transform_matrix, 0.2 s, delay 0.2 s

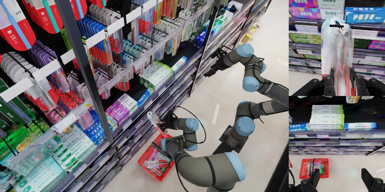R 379 -405 1079, 49 1 -87, 1 -100 -1, 88. L 465 -28 793, 72 7 -69, 12 -99 2, 34. Camera 112 540 2054, 38 -43 -82, -75 -66 0
right matrix: 0.870 0.014 0.493 0.379 0.009 -1.000 0.014 -0.405 0.493 -0.007 -0.870 1.079; gripper: 0.088
left matrix: 0.682 0.115 0.723 0.465 0.097 -0.993 0.067 -0.028 0.725 0.025 -0.688 0.793; gripper: 0.034

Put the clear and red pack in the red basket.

left matrix: 0.850 0.168 0.498 0.443 0.161 -0.985 0.058 0.004 0.501 0.031 -0.865 0.652; gripper: 0.000
